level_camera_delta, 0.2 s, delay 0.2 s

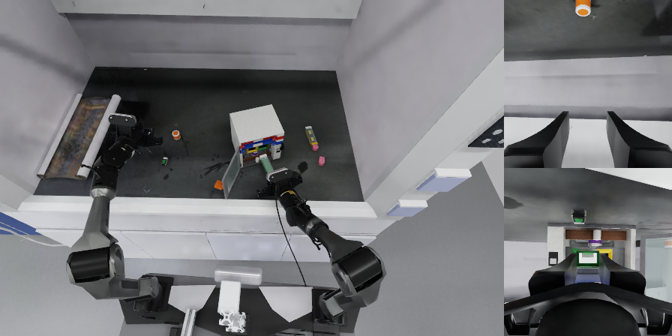R 82 871 485, -29 42 86, -94 2 -33, 26. L -342 715 576, 15 41 90, -99 0 16, 37. Camera 940, 1 86 51, 100 -1 0

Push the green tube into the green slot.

R502498522504506504474 L500500500500500500501
